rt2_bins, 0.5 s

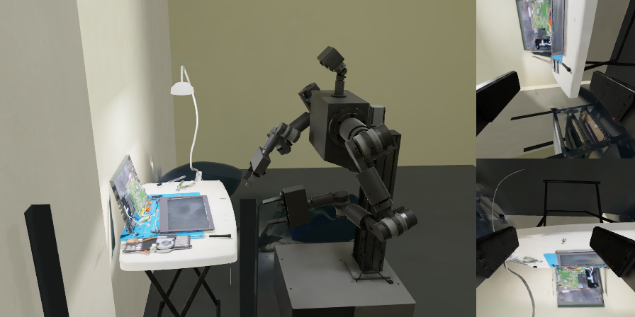R 460 -67 81, 51 0 -86, 0 100 0, 86. L 409 284 91, 98 0 -21, -21 -1 -98, 86. Base. Head 0 46. Camera 635 1779 871, -7 -94 -34, -100 7 0

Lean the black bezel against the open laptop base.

0 128 128 128 128 128 128 0 128 128 128 128 128 128 0 148 129 128 128 128
